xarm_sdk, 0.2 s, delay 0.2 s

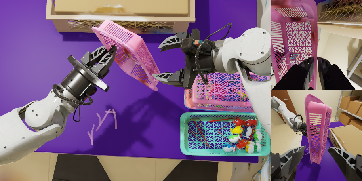R 430 -56 340, -2 83 -56, 99 -5 -11, 71. L 467 79 283, 84 -54 5, 53 79 -29, 7. Camera 133 -36 1343, 21 3 -98, 15 -99 0
right.set_servo_cartesian([429.7, -56.0, 340.2, -169.1, -55.2, 78.3])
right.set_gripper_position(762)
left.set_servo_cartesian([467.1, 79.0, 283.4, -79.9, 72.6, -113.3])
left.set_gripper_position(72)

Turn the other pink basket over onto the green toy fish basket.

right.set_servo_cartesian([429.1, -41.8, 331.1, -169.0, -55.2, 78.4])
right.set_gripper_position(749)
left.set_gripper_position(0)
